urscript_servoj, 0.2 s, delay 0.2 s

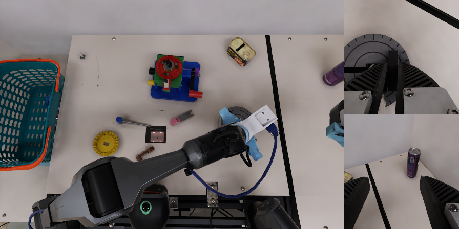R joints -57 38 -39 47 41 -51, 235 -420 289, 84 -39 -38, -42 -91 1, 68. L joints -68 131 -109 7 42 -14, 247 -247 57, 28 -44 -85, -85 -53 0, 12. Camera 109 -27 685, 29 1 -96, 1 -100 -1
servoj([-0.9886, 0.6586, -0.6865, 0.8127, 0.7218, -0.8856]) # right
rq_move(69) # right
servoj([-1.1801, 2.2841, -1.9084, 0.1282, 0.7343, -0.2386]) # left
rq_move(222) # left

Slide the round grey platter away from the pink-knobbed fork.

rq_move(66) # right
servoj([-1.1843, 2.2985, -1.9078, 0.1491, 0.7431, -0.2539]) # left
rq_move(255) # left
